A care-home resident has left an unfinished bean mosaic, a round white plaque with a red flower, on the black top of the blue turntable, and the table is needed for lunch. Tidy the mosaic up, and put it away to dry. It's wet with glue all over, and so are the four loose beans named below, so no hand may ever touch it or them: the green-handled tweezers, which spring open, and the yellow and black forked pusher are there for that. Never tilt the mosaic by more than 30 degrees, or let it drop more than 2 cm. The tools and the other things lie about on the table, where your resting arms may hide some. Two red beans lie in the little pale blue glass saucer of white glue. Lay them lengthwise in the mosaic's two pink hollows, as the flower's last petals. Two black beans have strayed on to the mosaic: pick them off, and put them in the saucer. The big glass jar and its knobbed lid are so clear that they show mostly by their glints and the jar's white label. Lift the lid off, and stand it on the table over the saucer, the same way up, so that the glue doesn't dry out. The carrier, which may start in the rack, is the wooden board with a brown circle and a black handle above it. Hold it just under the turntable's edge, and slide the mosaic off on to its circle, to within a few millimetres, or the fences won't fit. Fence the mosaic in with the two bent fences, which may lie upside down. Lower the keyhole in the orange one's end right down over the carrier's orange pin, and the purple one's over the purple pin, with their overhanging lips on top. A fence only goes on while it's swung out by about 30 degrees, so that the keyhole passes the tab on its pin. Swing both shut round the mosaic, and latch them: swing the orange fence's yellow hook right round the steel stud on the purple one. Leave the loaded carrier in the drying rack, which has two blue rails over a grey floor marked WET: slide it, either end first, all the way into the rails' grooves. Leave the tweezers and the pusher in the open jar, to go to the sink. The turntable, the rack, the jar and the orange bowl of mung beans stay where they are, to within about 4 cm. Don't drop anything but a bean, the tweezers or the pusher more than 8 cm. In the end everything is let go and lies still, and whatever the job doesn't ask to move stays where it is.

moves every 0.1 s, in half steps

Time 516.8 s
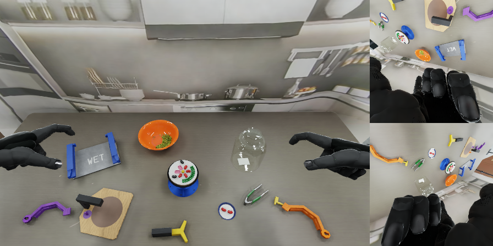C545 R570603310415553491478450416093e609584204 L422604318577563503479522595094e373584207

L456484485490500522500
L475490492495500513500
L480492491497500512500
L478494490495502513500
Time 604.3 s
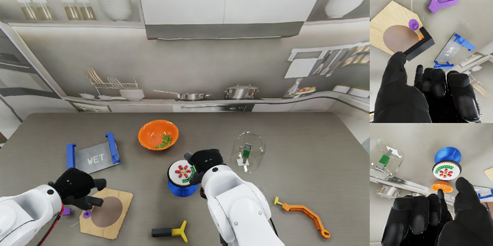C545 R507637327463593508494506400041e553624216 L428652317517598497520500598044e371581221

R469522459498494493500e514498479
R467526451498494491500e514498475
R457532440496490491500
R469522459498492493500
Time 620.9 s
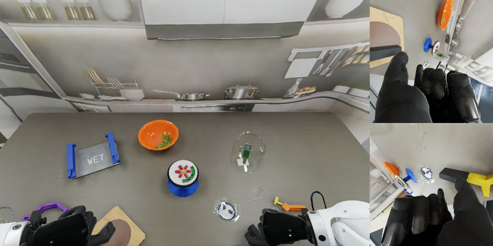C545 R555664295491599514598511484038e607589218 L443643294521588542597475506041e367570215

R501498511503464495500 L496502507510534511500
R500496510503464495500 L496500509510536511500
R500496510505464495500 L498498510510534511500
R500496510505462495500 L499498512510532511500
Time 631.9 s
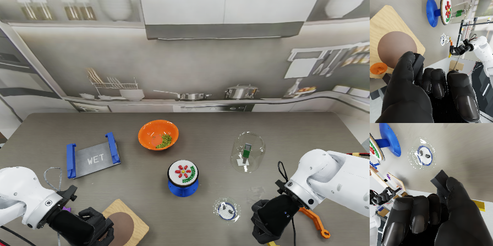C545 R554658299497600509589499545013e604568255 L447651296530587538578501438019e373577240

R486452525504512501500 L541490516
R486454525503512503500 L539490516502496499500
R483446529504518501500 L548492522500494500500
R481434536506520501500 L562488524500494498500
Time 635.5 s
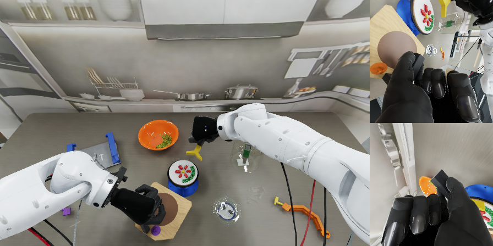C545 R516645369512596525591500458013e575576278 L479646308526587542586499449019e385590252

R494512509500506500500
R492512508
R494512507500504500500
R497508505
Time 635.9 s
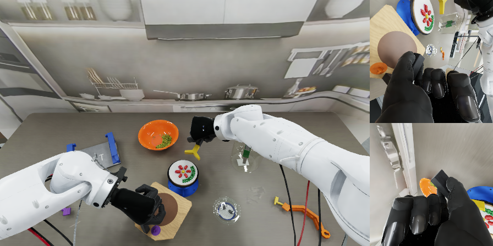C545 R515647371513596525589499455013e573577279 L479646308526587542586499449019e385590252

R498504500
hold
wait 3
R500512498 L502500509500498500500
R503520497 L504502517
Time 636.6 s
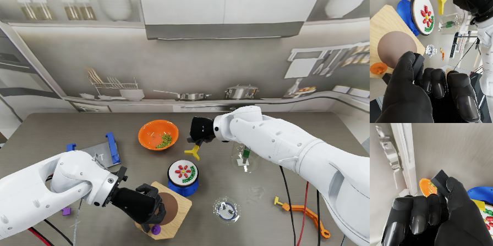C545 R515648371513596525589500455013e573578279 L479646310526587542586499449019e385590253

R501518496498502500500 L504502516
R498514491 L503502511
R493510488 L504502509
R493508488 L504502509
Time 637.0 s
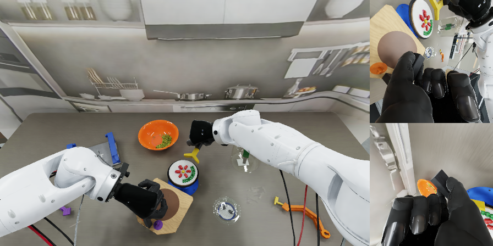C545 R514651370513596524589499454013e573579278 L480646312526587542586499450019e387591255

R497504495 L506502510
L506502510
L504502507
hold
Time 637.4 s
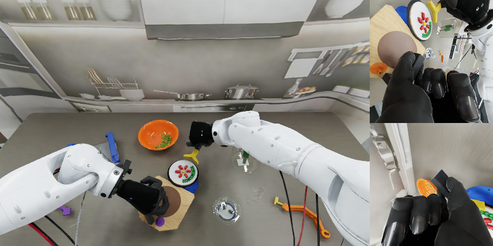C545 R514651369513596524589499454013e573579278 L481646315526587542586499450019e388591256

hold
L499502496
L499502496
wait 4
R497504495
R494506490500504500500
R490506483
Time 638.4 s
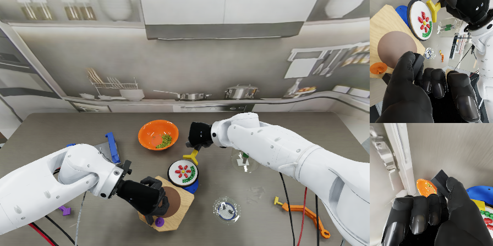C545 R513652368514596524588499452013e574580277 L481646314526587542586499449019e388591256

R487502478
R486500474
R484500471
R483500469
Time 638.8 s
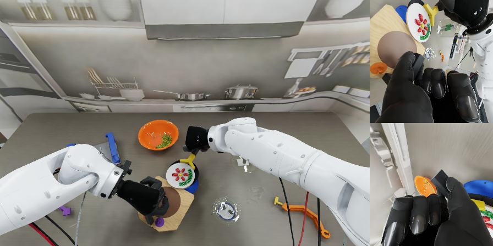C545 R510652364514596524588499452013e577581275 L481646314526587542586499449019e388591256

R481500469
R481500467
R483500467
R483500469
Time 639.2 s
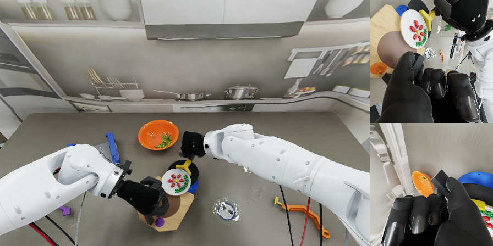C545 R507652358514596524588499452013e580581273 L481646314526587542586499449019e388591256

R483500469
R481500469
R483502469
R483500469
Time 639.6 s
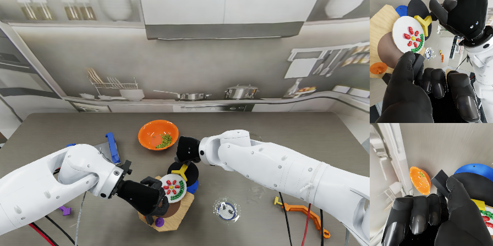C545 R503652352514596524588499452013e582582272 L481646314526587542586499449019e388591256

R483500467
R485502469
R486504474
R494502484
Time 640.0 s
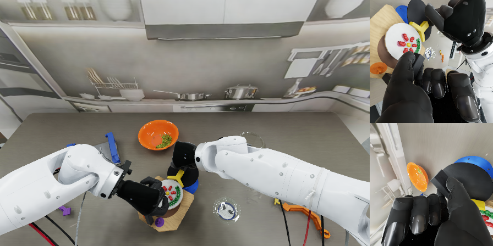C545 R500652347513596524588500452013e583583270 L481646314526587542586499449019e388591256

R495502486
R495504486
R494506484
R494506484
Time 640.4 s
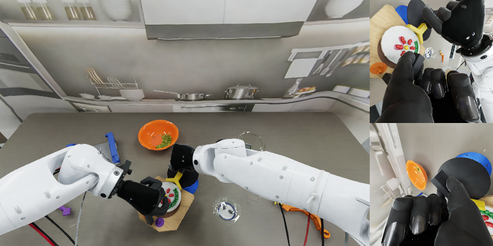C545 R499652345513596524588500452013e583584270 L481646314526587542586499449019e388591256

R496506484
R496506484
R498506491
R501506494
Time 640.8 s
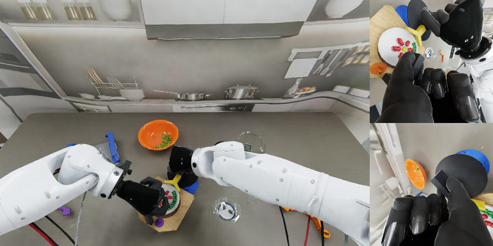C545 R498653343513596524588500452013e584584269 L481646314526587542586499449019e388591256

R501504496
R501504496
R501504496
R501504496
R501504496
R500502498
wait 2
R503502497
R504502493
R504500491
R504500493
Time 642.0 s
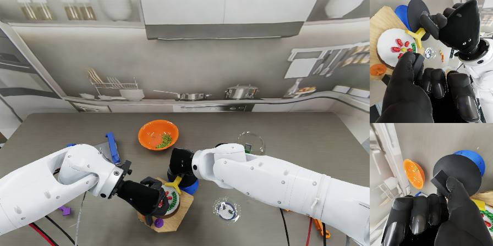C545 R498653342514596523588499452013e584584269 L481646314526587542586499449019e388591256

R503500497
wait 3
R500496500
R500492500
R500492502 L497500495
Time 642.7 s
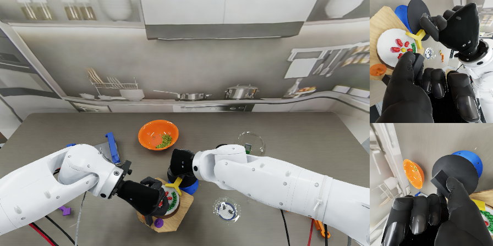C545 R499653341514596523588499452013e585584269 L481646314526587542586499449019e388591256

R499494504 L493500488
R487494509502490500500 L492500484
R474492512502480499500 L492498484501500496500
R469492515500478498500 L491496485505500495500
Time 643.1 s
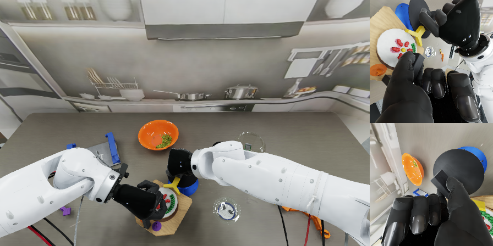C545 R496653341512596525592499461013e583583270 L479646311527586543586499449019e386590254

R471492516500478498500 L491496485505500495500
R483494512500488498500 L496498491
R485496511502490499500 L499500496
R484496506502488499500
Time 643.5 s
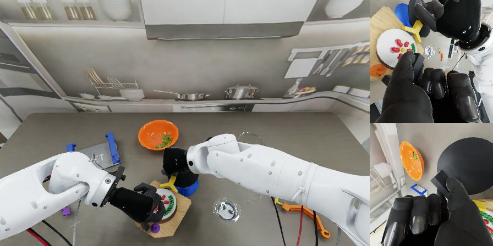C545 R492653343510596526596498471013e579582274 L479646310529585545586498449019e384590252

R484496506500490498500
R484494508500490498500
R484496508500490498500
R484496508500490500500
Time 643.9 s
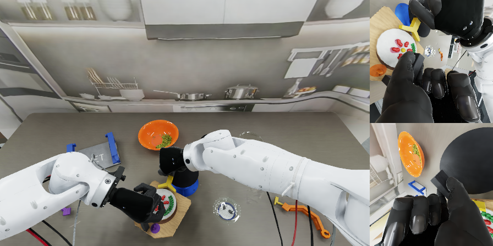C545 R489653343509596527597497478013e576581276 L478646310529585545586498449018e384590252

R488496505502492500500
R495494505
R497494505
R497494505
R497494503
R497494503
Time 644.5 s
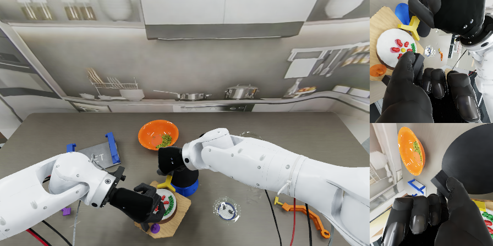C545 R488652344509596527598497480013e574581277 L478646310529585545586498449018e384590252

R497496503
hold
hold
hold
R499504498498502500500
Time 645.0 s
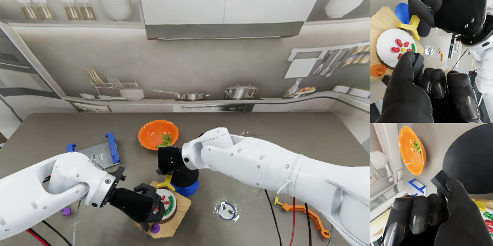C545 R488652344509596528598497480013e574581277 L478646310529585545586498449018e384590252

R499508496498504501500
R498508491
R497506487
R499504487
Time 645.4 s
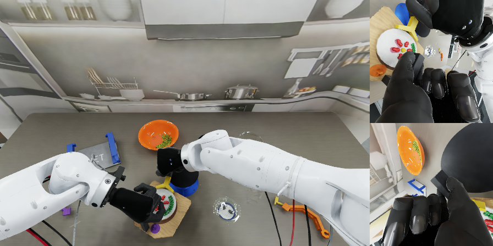C545 R487653343509596527598497479013e575581276 L478646310529585545586498449018e384590252

R502502490
R505502489
R505502489
R502504490
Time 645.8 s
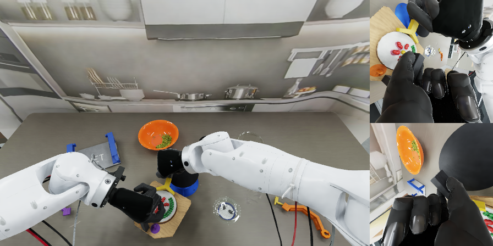C545 R488653341509596527598497479013e576581276 L478646310529585545586498449018e384590252

R501504494
R501502496
hold
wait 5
R503488511
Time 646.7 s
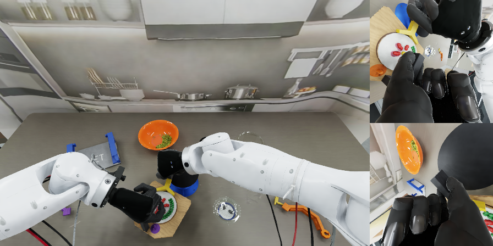C545 R488653341509596526598497479013e576581275 L478646310529585545586498449018e384590252

R506474524
R509450539
R508434543
R506424532515500498500 L498498493
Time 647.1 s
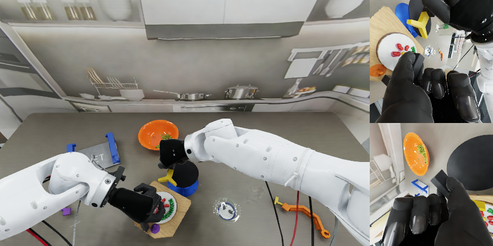C545 R490644346509596527598496478013e577578277 L478646310529585545586498449018e384590251

R505420520524500496500 L493496486500496500500
R502420507526500496500 L493496480
R501448504515500498500 L496498484
R503448503517498496500 L502488482500488500500
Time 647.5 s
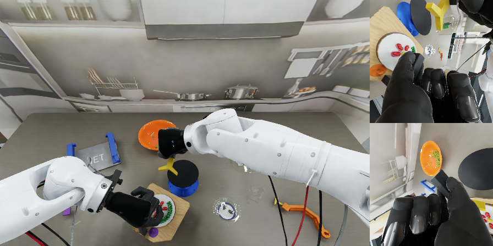C545 R491632348513591540597496478013e582573276 L477644307527585546588498452018e381588248

R511436505526500494500 L504478474502476500500
R509428504528498497500 L507476465500480500500
R523436506530498495500 L511490457500478500500
R541442510533500492500 L513502456500470498500
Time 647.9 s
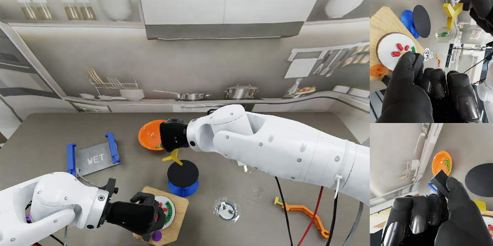C545 R495620349516580558597497477013e588569273 L479641302517584552595499470018e377586242

R535462507524500494500 L510508459498480500500
R541476508522500495500 L508522469498482500500
R559482512526500494500 L505538479500476500500
R561486511524500494500 L507540473498480500500
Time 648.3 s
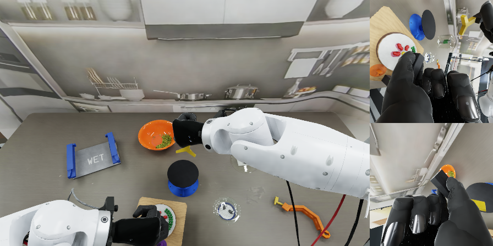C545 R505614352520567571597497476013e595567267 L480646297509584554599499486018e376588236

R560496509522500493500 L508540475498484500500
R563498511524500494500e532504463 L506544483500484498500
R573504514524500494500e533506459 L505550481498484500500
R546506507513500497500 L501536486498490501500
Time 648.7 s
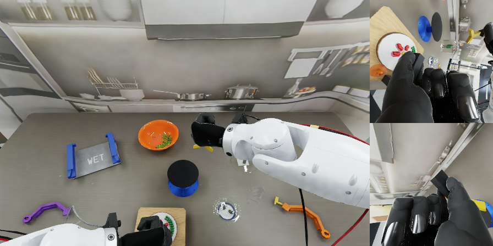C545 R517614354522554582597496476013e602567260 L481654294503584555600498498018e378592233

R546504507513500497500 L502528492
R557502510522500495500 L500530498
R577508513522502493500 L499538496498498500500
R551510509512502495500 L501524494
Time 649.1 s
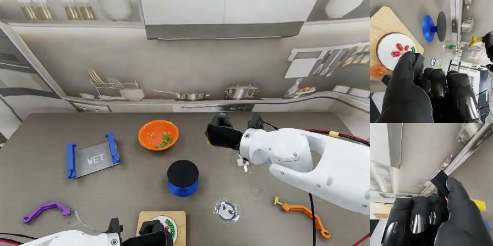C545 R528613356523541588597497476013e605567255 L481659294502584555600498499018e379594232

R551508510514502495500 L501516496
R559502512522498495500 L500514498
R581510516522502493500 L500516498
R553510509514502495500 L501512496
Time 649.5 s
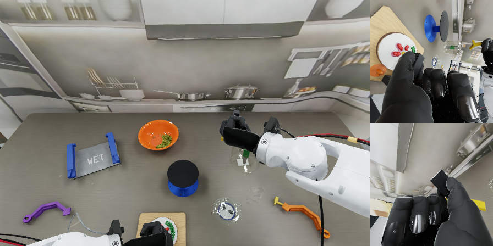C545 R540613359524527593597497476013e608567250 L481661294502584555600498500018e380595232

R551510509516502496500 L500502500500500500520
R555506511520500495500 L498498501500502500520
R567514512518502494500 L498496501500502500511
R549510510514502495500 L498494501
